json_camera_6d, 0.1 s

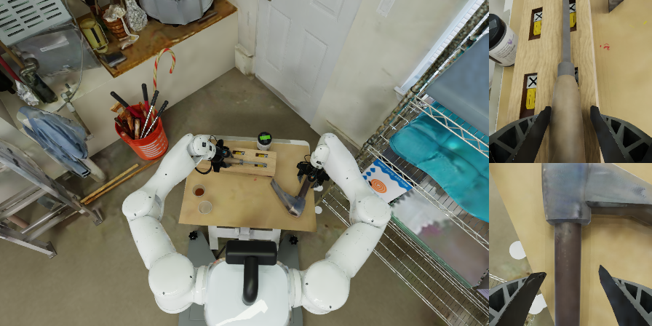R 287 102 1242, -14 64 76, -90 -41 18, 58. L -63 -12 1270, 53 22 82, -12 98 -18, 43. Camera 1220, 2 -45 -89
{"right": {"position": [0.287, 0.102, 1.242], "rotation": [-0.420, 0.655, -0.628, -0.897, -0.406, 0.176], "gripper": 0.058}, "left": {"position": [-0.063, -0.012, 1.270], "rotation": [0.836, 0.001, -0.548, -0.121, 0.976, -0.183], "gripper": 0.043}}

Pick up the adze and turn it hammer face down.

{"right": {"position": [0.285, 0.122, 1.262], "rotation": [-0.421, 0.651, -0.632, -0.896, -0.405, 0.180], "gripper": 0.058}, "left": {"position": [-0.070, -0.022, 1.250], "rotation": [0.847, -0.017, -0.531, -0.117, 0.969, -0.217], "gripper": 0.044}}
